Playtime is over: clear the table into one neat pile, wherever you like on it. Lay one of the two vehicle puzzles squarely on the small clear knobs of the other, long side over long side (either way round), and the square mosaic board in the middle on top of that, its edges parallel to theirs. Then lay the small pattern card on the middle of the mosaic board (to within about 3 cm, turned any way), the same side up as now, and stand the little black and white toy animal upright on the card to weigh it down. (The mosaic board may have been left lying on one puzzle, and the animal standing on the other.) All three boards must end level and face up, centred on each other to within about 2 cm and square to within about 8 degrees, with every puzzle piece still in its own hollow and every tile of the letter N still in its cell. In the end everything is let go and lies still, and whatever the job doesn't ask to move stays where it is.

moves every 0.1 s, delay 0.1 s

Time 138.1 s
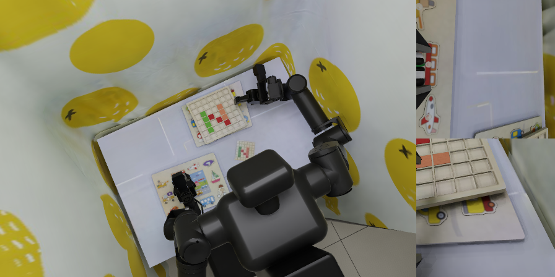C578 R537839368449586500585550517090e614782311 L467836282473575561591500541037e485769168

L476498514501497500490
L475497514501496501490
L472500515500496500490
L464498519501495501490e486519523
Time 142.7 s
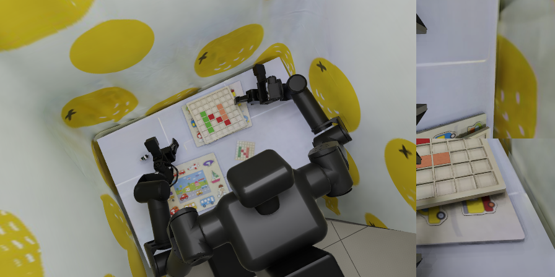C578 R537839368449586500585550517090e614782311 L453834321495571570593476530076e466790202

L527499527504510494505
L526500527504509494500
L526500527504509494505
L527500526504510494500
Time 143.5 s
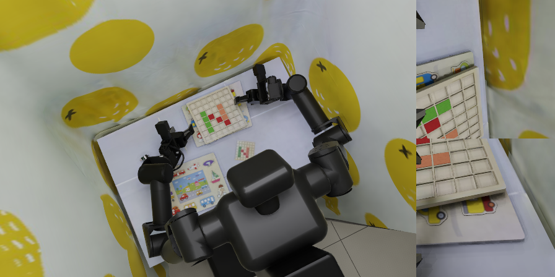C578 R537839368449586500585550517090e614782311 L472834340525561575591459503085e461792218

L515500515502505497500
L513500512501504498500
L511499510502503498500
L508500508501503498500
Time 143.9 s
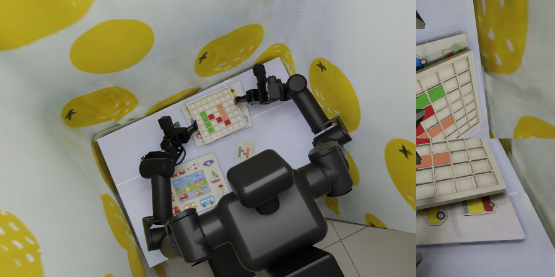C578 R537839368449586500585550517090e614782311 L477833345532558575590456496085e461792222

L505501504
L504499504501501499505
L506500505501502499505
L507500506501502499500
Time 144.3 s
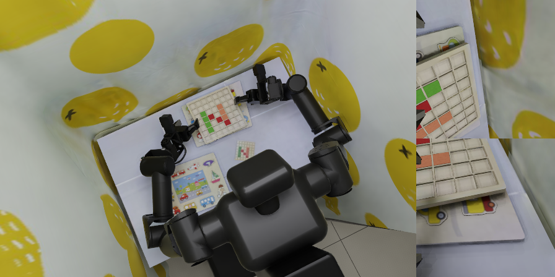C578 R537839368449586500585550517090e614782311 L479834346534557575589454494087e461792224

L506499506501502499500
L506500505
L504500503
L503500502
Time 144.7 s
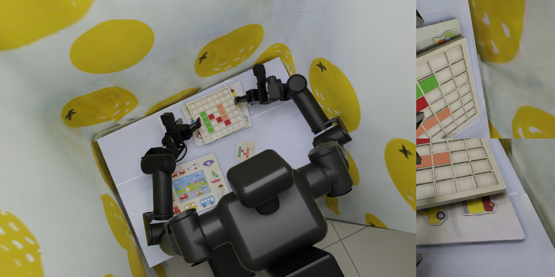C578 R537839368449586500585550517090e614782311 L481834348537556574588454491089e461793225

hold
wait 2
R498504506 L501509501
R497507511500499500500 L501518501500499499500
R497512507 L503521500
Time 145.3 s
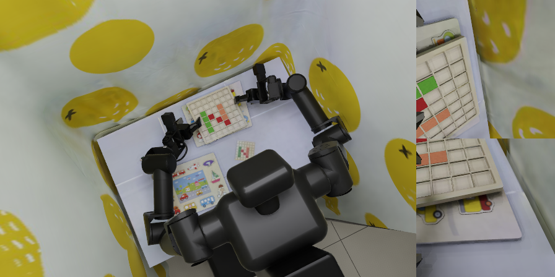C578 R537841370449586500585550517090e613782312 L481837349536555575588454492089e461793226

R497515501 L504520499
R496514497 L505514500
R495509497 L505510500
R494505498 L506506501
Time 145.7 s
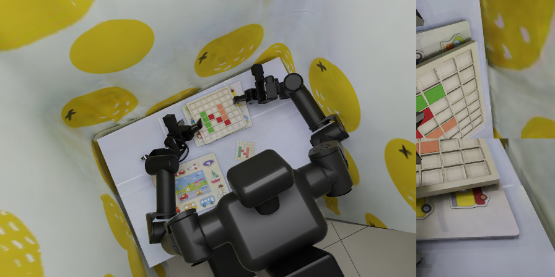C578 R536845370449586500585550517090e611782313 L482842349536556575588453492089e463793226

R494504498 L506504502
R493503498 L507502502
R493503497 L506501502
R494502497e499499502 L506501502
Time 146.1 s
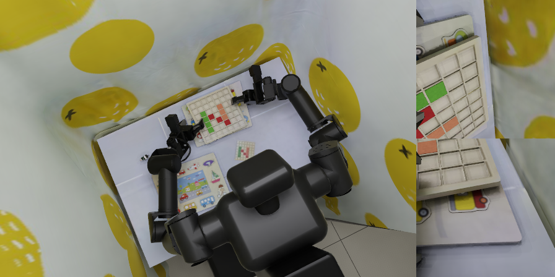C578 R534846370449586500585550517090e610782313 L484844349537555575588453492089e464794227

R494501497e500499502 L506500502e496499501
R495501497 L506499502e496499501
R493500497 L507499501
R492497496 L508496501
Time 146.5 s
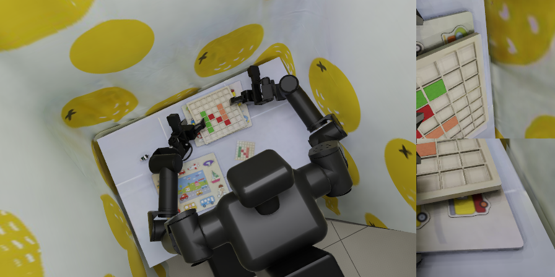C578 R532847370450587501585549517091e610782313 L485844350535556575588454493091e463794227

R491493496 L509492501
R492485496 L509484501
R492479496 L508477502
R492476497499499503500 L508474503
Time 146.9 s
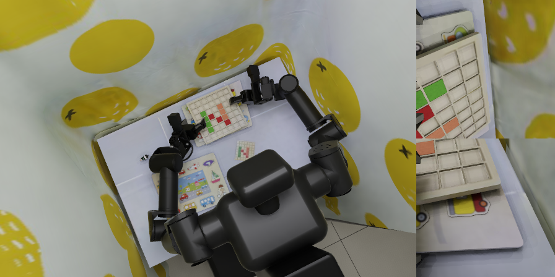C578 R532844370452588501586547517091e609782313 L485842350534557574589455494092e463794227

R492476496499499503500 L508474502
R492484498 L508481502502501498500
R492491498500499503500 L508489502502501498500e496498500
R493495497 L509494501501502498500e496499500
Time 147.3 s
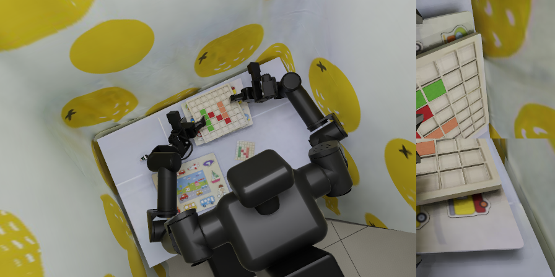C578 R532838369452588500586548517092e610782313 L485835350534557575589455494092e462793227

R493495497 L509495501501502498500
R493496497 L509496501501502498500
R493496497 L509496500501502498500
R493496497 L509496500
R493496497 L509495500
R493496497 L509495500
R493496497 L509495500
R493496497 L509496500
R493496497 L509496500
R493496497 L509496500
R491496493 L507496497
R490495489499499503500 L506496493501500498500
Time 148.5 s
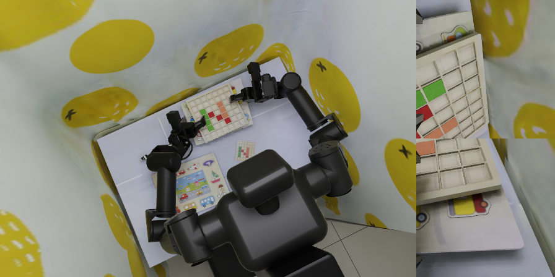C578 R532838369452588501586548517092e610782313 L485835350534557575589455494092e462793227

R487496477499499504500 L501495483501498498500
R483496468499499505500 L498495476501497498500
R481496461498499506500 L495496470501497498500
R481495460498499506500 L495496468501497497500
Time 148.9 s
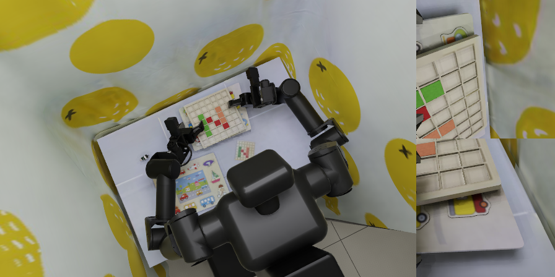C578 R529838362450586501585549517092e612785307 L482835343531557576589455498092e462792219

R482495463498498506500 L496496471501497498500
R482495462498498506500 L496496471501497498500
R482495461498499506500 L496496469501496498500
R482496460498499506500 L496497468500496498500
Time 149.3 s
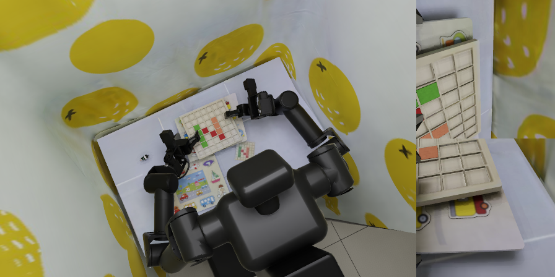C578 R525837348446584499583554517092e613788298 L477835331525556579589455503092e462789205

R483496461498499506500 L497497468500497497500
R482494460498499506500 L495496468501497497500
R482494461498499506500 L496496469501497498500
R482495460498499506500 L495497469500496498500
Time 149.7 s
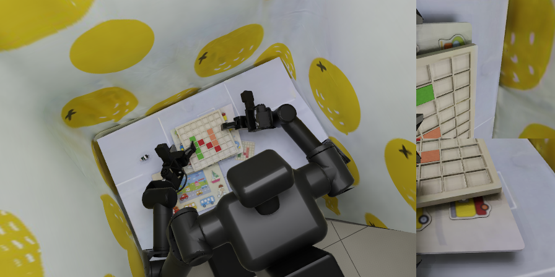C578 R520837333442581498580558517092e614791286 L471835317519556580589455510092e463783191

R482494459498499506500 L495497468500496498500
R482494459498498506500 L495497469501497498500
R482494459498498506500 L495497469501497498500
R481494458497499506500 L494497468500496498500
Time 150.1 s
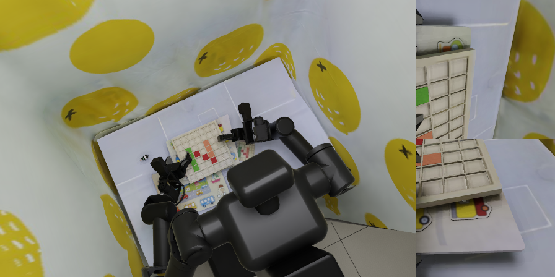C578 R515837320438579498577561517092e615792276 L466835304514556582588455516092e466776179

R482493459497499506500e507497480 L494498469500497498500
R482493459498499507500e509496482 L495497469501497498500
R483493457498498506500 L495497468501497499500e518479477
R483494457497498506500 L495498469500496498500e519481479
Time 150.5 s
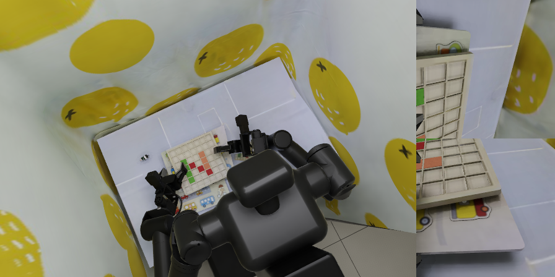C578 R511836308435576497575565517092e617791268 L462835293509556582587455521092e469769171

R482492459498498506500 L494497470500496498500
R482492458498499506500e505495482 L494497469501496498500
R483492461497499506500e506495487 L494498471501496498500
R484492460497498506500 L496499472500497498500
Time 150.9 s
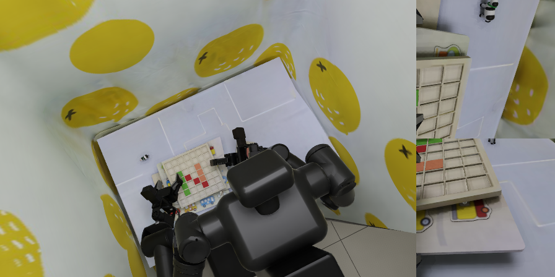C578 R507836295432573496572568516092e618789260 L456834281503556583585455527092e475761163

R484491462498498506500 L496498473500497498500
R486493468497499506500 L498501479
R488495477497499505500 L500503487501499498500
R491500487498499503500e503500505 L504506496
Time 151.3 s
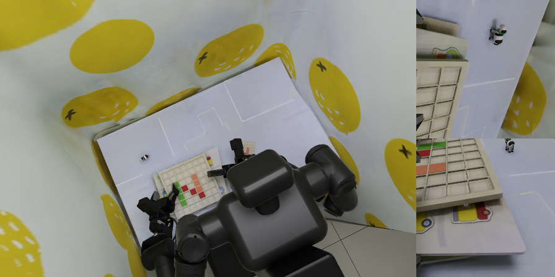C578 R504836283429570495569571517093e619787256 L452835270499556583583455532092e479755160

R492504492498499503500e503501509 L506509500
R494503495499499503500 L508507502
R495501495 L508504503
R503503499 L496504499
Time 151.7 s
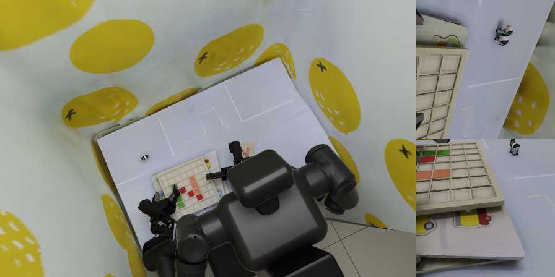C578 R502838282427568493567573516091e620787257 L454838270500555583583453531090e480756160

R508502501 L493504497
R511501502e512496506 L490504495
R511499503e512496506 L488503494
R507493501 L491497494
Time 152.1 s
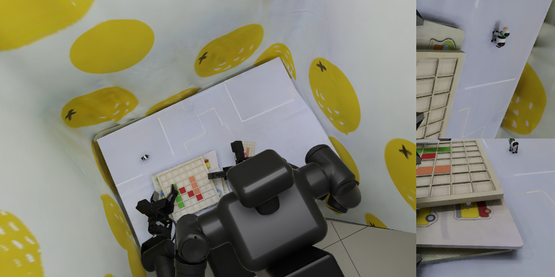C578 R505838282427568493567573516090e623786258 L451837270501554584583453530090e479756160

R505487501 L494491495
R503482500 L497482499
R502479500 L498478499
R500486500 L499485499
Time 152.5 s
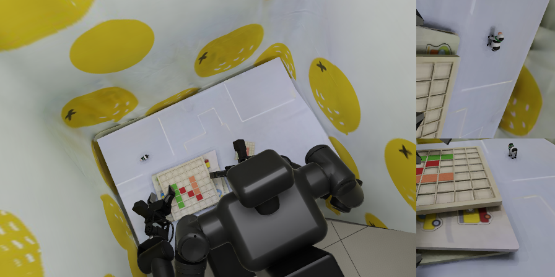C578 R506832283427568493566573516090e625785259 L449833269500555583583453531090e478754159

R501496500 L499495499e504498499
Le504502500
hold
hold
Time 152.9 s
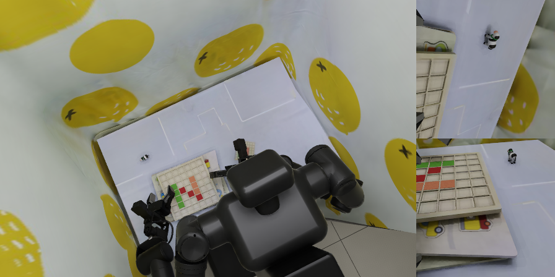C578 R506830283427568493566573516090e625785258 L449831269500556583583453531090e479752158

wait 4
R502501504501501498500 L499500503499499501500
R505502508502502496500 L497501505498499502500
R510503516505505492500 L494501510496498504500
R514504523507507489500 L492502514495497505500
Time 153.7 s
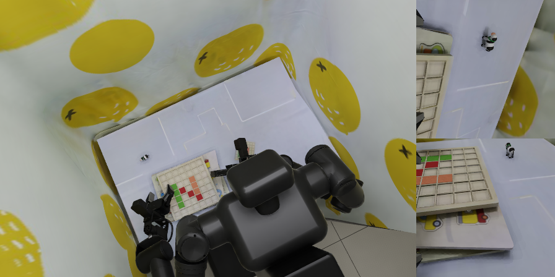C578 R509832286432573498572567516090e625785258 L447831270496559581584457535090e478754159

R515503525507508488500 L491500519495497506500
R516504527507508487500 L491501520494497506500
R517504526508508487505 L491500521494497506500
R518504526509508487505 L490501521494497506500
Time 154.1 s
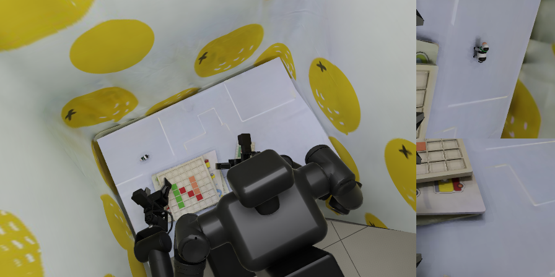C578 R517834297449585514586549514091e623786256 L442832277486565574585469543090e475760163

R519503522508508487506 L490501521494497506494
R519503520508508487500 L490500521495497506494
R520503518508507487500 L491500521495497506495
R520504515507507487500 L491501521494497506500
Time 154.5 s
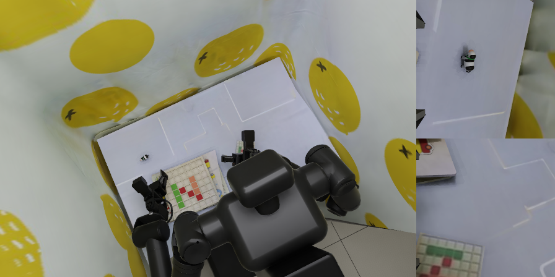C578 R526836305467590528594531509097e621786255 L438833283477570568585480549085e471767169

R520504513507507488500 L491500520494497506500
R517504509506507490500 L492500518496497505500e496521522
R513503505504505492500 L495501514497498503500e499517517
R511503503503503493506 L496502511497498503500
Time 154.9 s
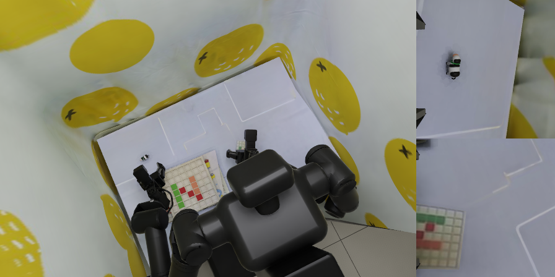C578 R535838310488591540599513501097e619787254 L434833291468573560583491555084e467775177

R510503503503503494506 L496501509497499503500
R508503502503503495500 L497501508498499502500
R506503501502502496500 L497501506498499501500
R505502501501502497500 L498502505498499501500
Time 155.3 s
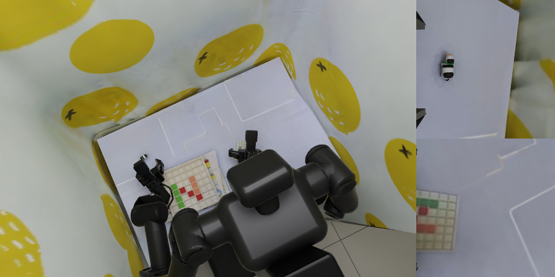C578 R539838312496590544600506498103e619787253 L432833293464574557583496556084e466778181

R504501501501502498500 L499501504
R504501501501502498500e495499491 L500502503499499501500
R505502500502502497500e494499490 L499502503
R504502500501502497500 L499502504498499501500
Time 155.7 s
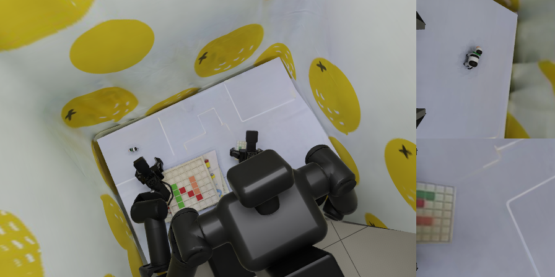C578 R541839313501588547600501495103e618787251 L431834295462574556582499557084e466780184

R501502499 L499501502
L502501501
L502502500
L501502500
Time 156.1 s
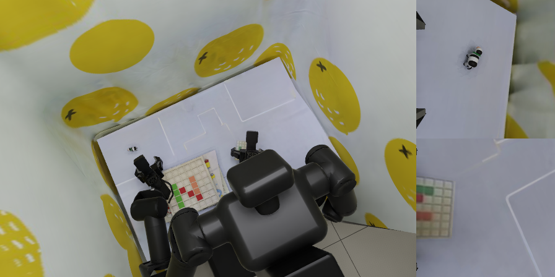C578 R542839313503588547600499494103e617787250 L431834296461574554581500558084e466781186

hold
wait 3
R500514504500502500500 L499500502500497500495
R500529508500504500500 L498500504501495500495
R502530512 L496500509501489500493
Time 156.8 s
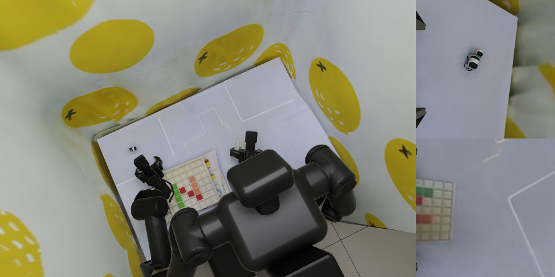C578 R541845314504589546600500492103e616787251 L430834296459574553579500561080e468784188

R503525515 L493500512500483501500
R503516513 L494499517501482500494
R502510508 L493499518502481500495
R501506504 L492499518502480500493
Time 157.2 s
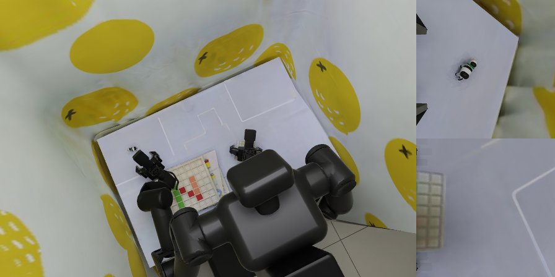C578 R542852318504589546600499491103e614789253 L427834300447574542563501578074e475790197

R501504503 L494500518502481500495e509513534
R501503502e505500507 L493500518501481500494e502509533
R501504502e505501508 L493501517501481501500
R501501500501499500493 L494500518501481501494
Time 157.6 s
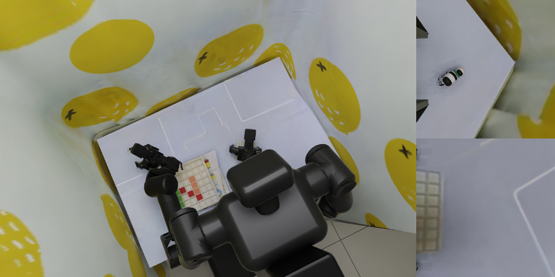C578 R542854318504589546600500491103e614789254 L423834306436573525538501593067e479795211

R501498498500500500492 L495500517501482500495e501505535
R501497497500500500484 L496499514501487500500e491502524
R501497496500500500487 L496499510501493500500
R501499496500499500487 L498500505500497500500
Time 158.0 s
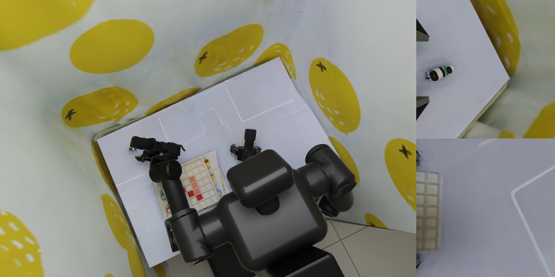C578 R542852319504588547600500491093e615789255 L421834311432572511516500599061e481797223

R501502497499499500492
R501502497499500500493
R501502497499500500494
R501503497499500500494
R501503497499500500504
R501503497
R501498497
R501493497
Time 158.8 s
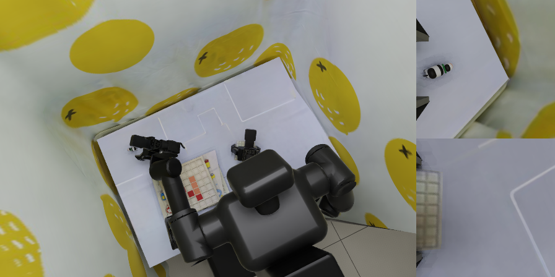C578 R542852318504588547600500491089e615789254 L421834312431572510514500599061e480797224

R501489499 Le487498495
R501489501 Le485498495
R502491501
R502492501
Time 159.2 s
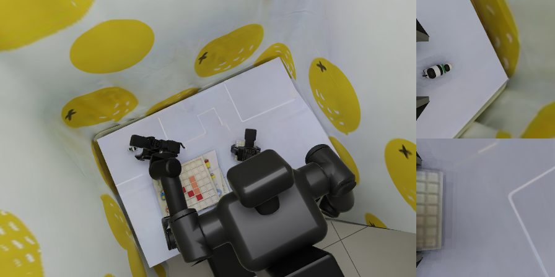C578 R541848317504589546600501491089e615789254 L421834312431572510514500599061e478797224

R502493500
R502493501
R503493500 Le488498496
R503495501 Le488498496
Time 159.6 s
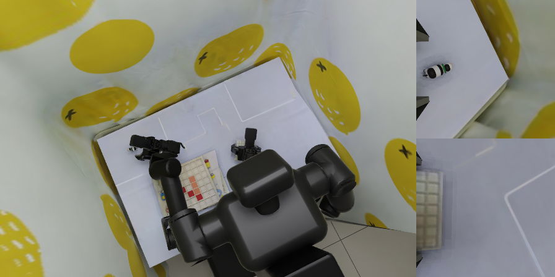C578 R541845317504589546600501491089e616789254 L421834312431572510514500599061e477797223

R502498501
R502499501
R502499501
R502499501
R502500501
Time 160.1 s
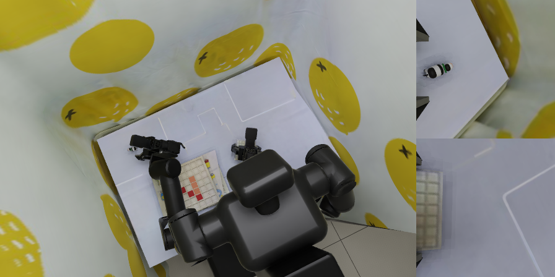C578 R541844317504589546600501491089e616789254 L421834312431572510514500599061e475796223

hold
hold
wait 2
L490511502
L480522504
